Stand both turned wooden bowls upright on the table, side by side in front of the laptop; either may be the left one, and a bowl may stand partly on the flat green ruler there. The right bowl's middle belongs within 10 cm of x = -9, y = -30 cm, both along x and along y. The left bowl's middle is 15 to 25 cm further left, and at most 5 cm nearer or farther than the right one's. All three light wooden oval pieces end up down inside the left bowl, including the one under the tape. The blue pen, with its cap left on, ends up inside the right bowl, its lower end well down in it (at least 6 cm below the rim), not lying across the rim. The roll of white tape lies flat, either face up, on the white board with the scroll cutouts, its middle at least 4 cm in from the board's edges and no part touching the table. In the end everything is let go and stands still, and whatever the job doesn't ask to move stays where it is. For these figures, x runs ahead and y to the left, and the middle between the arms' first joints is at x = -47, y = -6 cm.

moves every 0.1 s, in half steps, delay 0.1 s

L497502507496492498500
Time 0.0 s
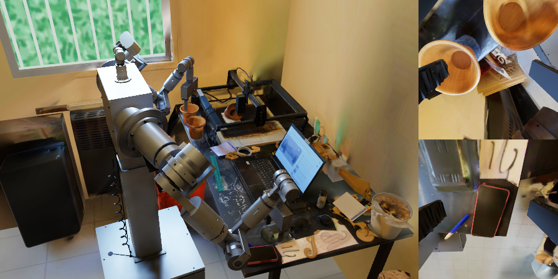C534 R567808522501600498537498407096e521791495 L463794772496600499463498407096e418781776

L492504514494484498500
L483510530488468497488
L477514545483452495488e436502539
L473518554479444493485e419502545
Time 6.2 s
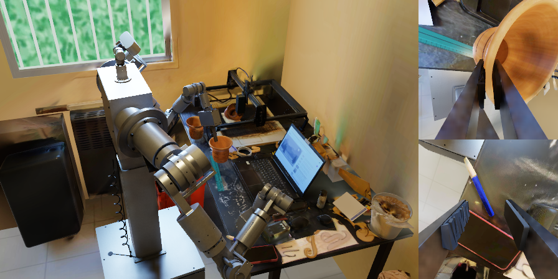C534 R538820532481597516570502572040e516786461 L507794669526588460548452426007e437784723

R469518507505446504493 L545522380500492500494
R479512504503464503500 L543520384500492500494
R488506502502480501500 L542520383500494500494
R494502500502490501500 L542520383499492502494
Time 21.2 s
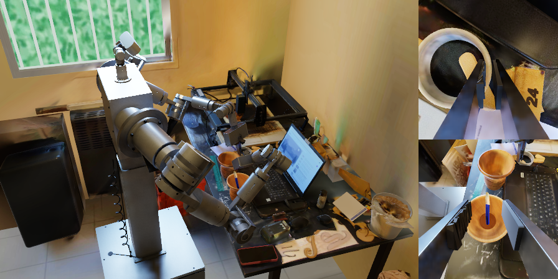C534 R537782604475574562593500538035e521788523 L543835697523595479432500426008e452768744

L500500500500500500493
L500500500500500500493
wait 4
L501486498
L501472498
L502440496
L502412496
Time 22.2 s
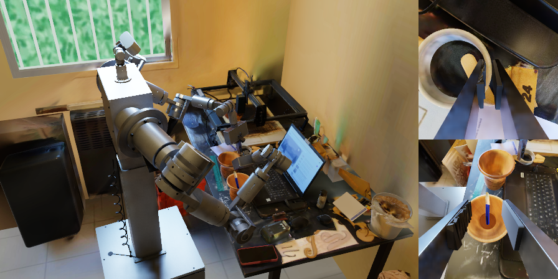C534 R537782604475574562593500538035e521788523 L543830697522595479432500426007e453767745

R502498512 L496396479496506498493
R506494522 L487388462493510495493
R515486547 L472398441489518491493
R523480570 L462414424485526489493
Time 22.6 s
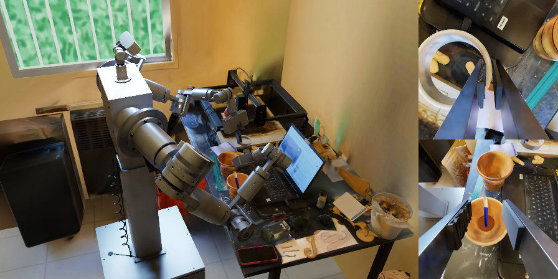C534 R538781608475574562593500538035e522786527 L541808691523594474428499431007e456762747

R525474591 L459424416485528489493
R528472605 L457426411483528489493
R520478608494498498500 L457442404485526489493
R513486611491500496500 L457456394487524490493e499514454
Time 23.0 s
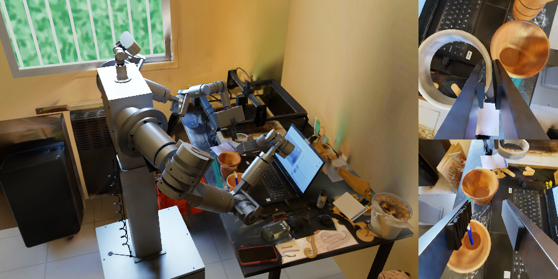C534 R544777628475575561593500538035e526777540 L531791672523588458415498447008e457763745

R503494598490500494500 L466472399489520491493e499516450
R495500585487498495500 L472484406490518494493
R493502558491500496500 L479492435493512495493
R495498533494500498500 L487496462497506497493
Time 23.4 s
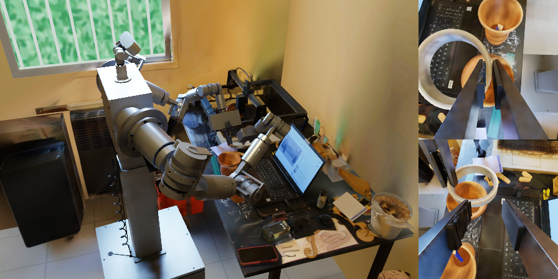C534 R545776648478581555593500538035e528766555 L524785652522583448408499460008e457765736

R498500516e490488520 L494500482
R498500504e489498511 L498500495
hold
hold
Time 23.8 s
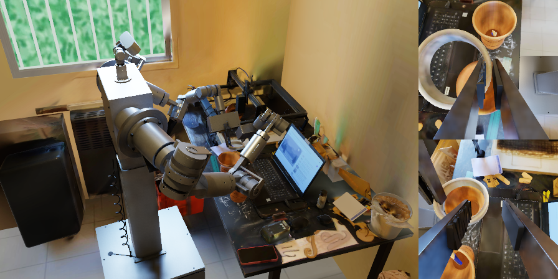C534 R544776651478582553593500538035e526763558 L523785648522582447407500462008e457765734

hold
R497508507
R495518513
R488536523
R484550533
